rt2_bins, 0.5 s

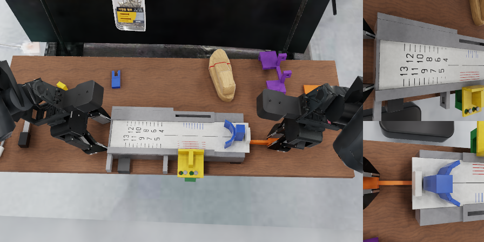R 487 -218 121, 0 35 -94, 100 2 1, 16. L 483 165 121, 2 -57 -82, -100 -4 0, 62. Camera 144 -27 936, 42 2 -91, 5 -100 0

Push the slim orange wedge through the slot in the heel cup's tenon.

0 128 135 129 128 128 128 255 128 128 128 128 128 128 108
